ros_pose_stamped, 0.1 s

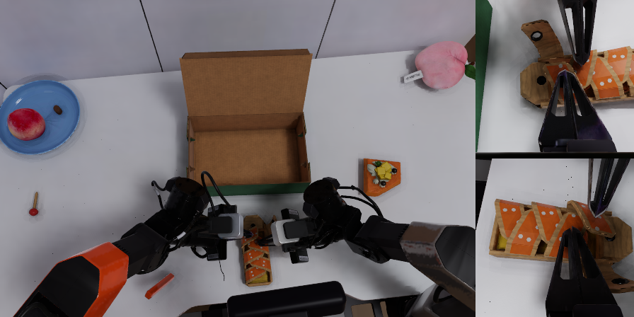R 178 -15 50, -4 83 -56, 100 5 1, 0. L 196 15 61, -8 -82 -57, -99 11 -2, 0. Camera 74 50 870, 34 -4 -94, -11 -99 0
right_pose: {position: {x: 0.1782, y: -0.0148, z: 0.0501}, orientation: {x: -0.605, y: -0.642, z: -0.328, w: 0.338}}
right_gripper: {position: 0.0000}
left_pose: {position: {x: 0.1963, y: 0.0149, z: 0.0606}, orientation: {x: 0.588, y: -0.663, z: 0.317, w: 0.339}}
left_gripper: {position: 0.0000}

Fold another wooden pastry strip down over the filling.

right_pose: {position: {x: 0.1764, y: -0.0157, z: 0.0461}, orientation: {x: -0.612, y: -0.642, z: -0.315, w: 0.338}}
left_pose: {position: {x: 0.1942, y: 0.0139, z: 0.0513}, orientation: {x: 0.594, y: -0.661, z: 0.306, w: 0.341}}
